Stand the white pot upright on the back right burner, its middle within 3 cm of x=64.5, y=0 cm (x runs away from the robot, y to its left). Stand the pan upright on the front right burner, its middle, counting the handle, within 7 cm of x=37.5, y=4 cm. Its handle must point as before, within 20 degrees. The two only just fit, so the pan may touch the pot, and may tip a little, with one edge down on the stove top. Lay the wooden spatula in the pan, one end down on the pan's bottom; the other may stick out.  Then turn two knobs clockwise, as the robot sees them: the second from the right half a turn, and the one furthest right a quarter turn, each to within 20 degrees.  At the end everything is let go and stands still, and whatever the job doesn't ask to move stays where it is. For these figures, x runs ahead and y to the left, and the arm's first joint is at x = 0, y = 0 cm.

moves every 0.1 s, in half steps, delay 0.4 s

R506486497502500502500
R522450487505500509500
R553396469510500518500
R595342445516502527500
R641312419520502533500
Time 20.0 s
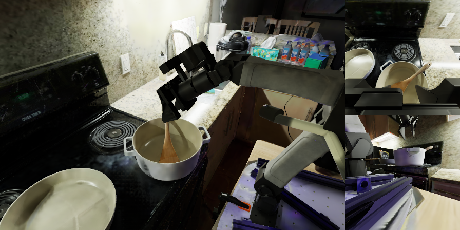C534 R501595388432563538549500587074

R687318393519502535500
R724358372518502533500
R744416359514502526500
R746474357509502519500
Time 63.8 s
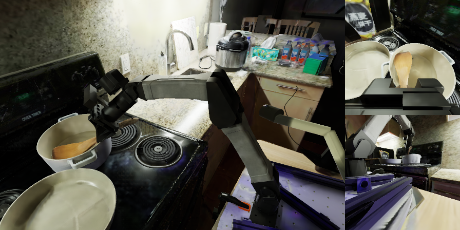C534 R439618382424562479469494595015

R523472350478452501490
R524470356476456501490
R528474342476450501490
R528470359476456501490
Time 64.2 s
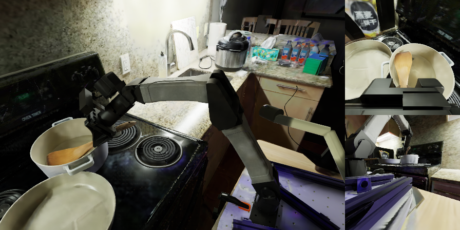C534 R438618377425562477464491593015

R529466365476456501490
R531468351476452501490
R531468353476452501490
R530466355476454501490
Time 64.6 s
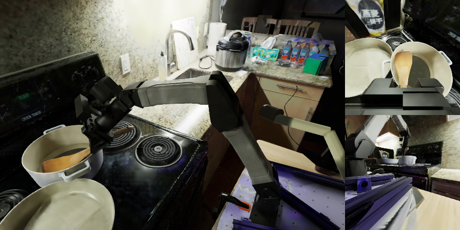C534 R437620371427563473459492591015

R530466355474454500490
R530466357474456500490
R532466359474456498490
R532466361474456500490
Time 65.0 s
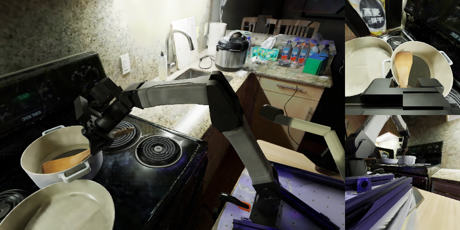C534 R437620370427563473458491590015

R529466363474458500490
R531466363472458498490
R533468349472454498490
R533468349472454498490
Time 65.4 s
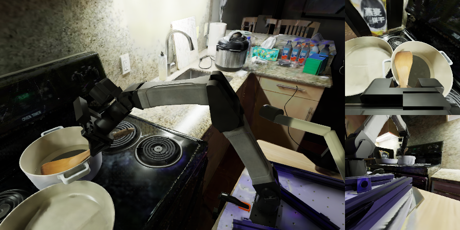C534 R437620370428563472457490590015

R533468351472454498490
R533468353472454498490
R532466357472454498490
R532466361472456500490
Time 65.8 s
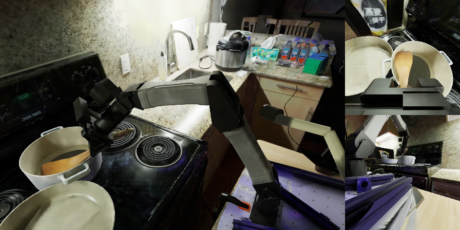C534 R437620369428563472457490590015

R531464363472456500490
R533466353472454500490
R533466353472454500490
R533466353472454500490
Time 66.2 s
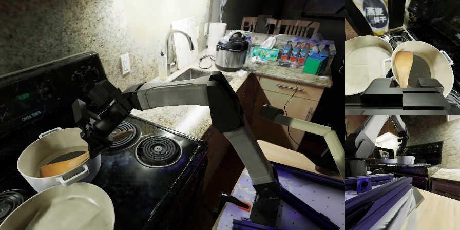C534 R437621368429564471456490589015

R532462355472454500490
R530460359473454502490
R530460359471454502490
R532460361472456500490
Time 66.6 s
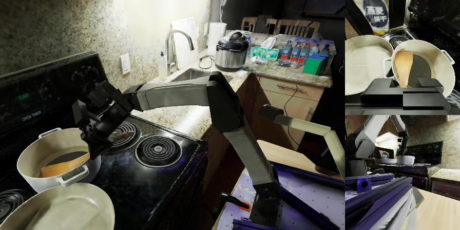C534 R438622367429564471455491589015

R532458361472456500490
R531460363472456500490
R532460361472456500490
R532460361472456500490
R532458361472456500490
R531460363472456500490
R531460363472456500490
R500500500500500500490
hold
R501498492
R499498492
R501484496
R500468502
R499444504
R500422502
R503400494
R509392491
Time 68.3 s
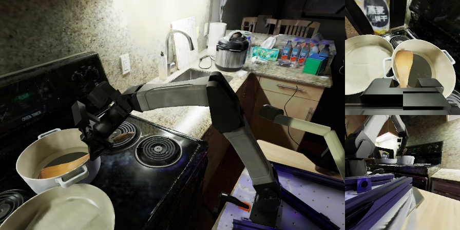C534 R438622366430565471455491589015

R514424490
R518462488497498495490
R522498487495498491490
R520506489495498491490
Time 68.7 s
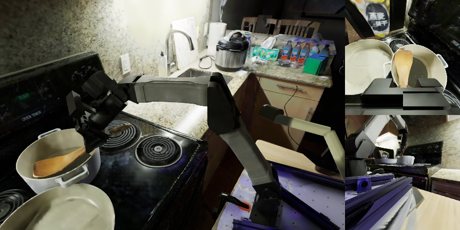C534 R436612367429564471455489588015

R513500492497498495490
R509496493
R507494493
R503492494
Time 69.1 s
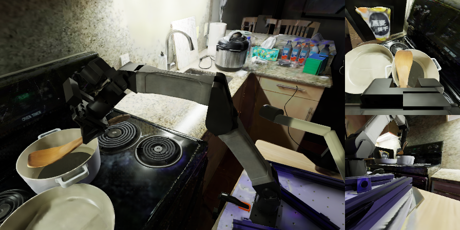C534 R436605367428564471455489588015

R501490494
R501490496
R498490498
R498490500
